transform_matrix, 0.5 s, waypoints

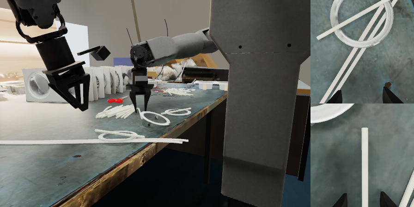R 394 64 19, -24 26 -94, 75 67 -1, 32. L 323 378 101, -11 -32 -94, -94 33 0, 39. Camera -71 665 196, 54 -82 -20, -83 -55 0
right matrix: -0.623 0.745 -0.238 0.394 0.700 0.667 0.256 0.064 0.349 -0.007 -0.937 0.019; gripper: 0.032
left matrix: -0.314 -0.942 -0.114 0.323 -0.887 0.335 -0.317 0.378 0.337 0.002 -0.941 0.101; gripper: 0.039

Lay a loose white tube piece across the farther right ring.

right matrix: -0.631 0.739 -0.236 0.392 0.693 0.674 0.256 0.066 0.349 -0.002 -0.937 0.015; gripper: 0.031
left matrix: -0.322 -0.940 -0.113 0.323 -0.885 0.341 -0.317 0.378 0.337 -0.002 -0.942 0.101; gripper: 0.040
